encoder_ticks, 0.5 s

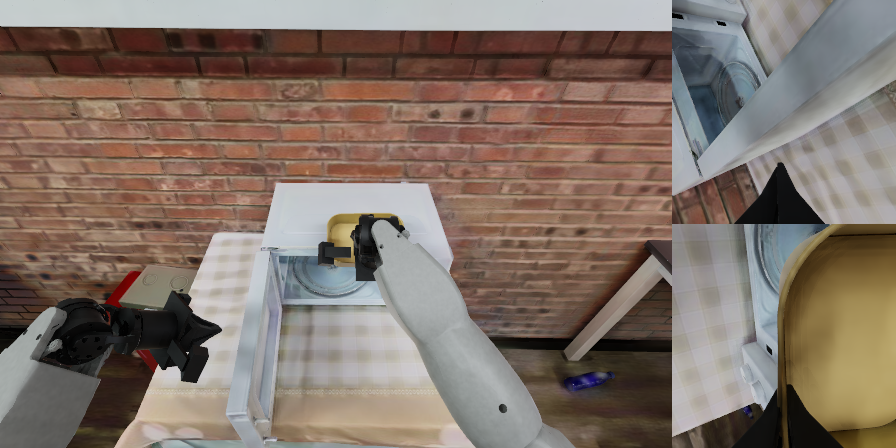R joints -26 -6 31 99 91 -32 95, 627 -14 288, 48 -2 -87, 87 -1 49, 3. L joints -12 44 6 -121 -29 -24 65, 474 277 289, 44 -55 -72, -58 44 -69, 0. Torso joints -205. Base. Camera 156 60 830, 74 0 -67, 0 -100 0
1757,1984,2399,3178,3084,1685,3126,3,1915,2549,2122,675,1716,1781,2790,0,-205,0,0,2048

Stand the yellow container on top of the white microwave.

1586,2018,2366,2925,2984,1747,3156,0,1915,2549,2122,675,1716,1781,2790,0,-205,0,0,2048
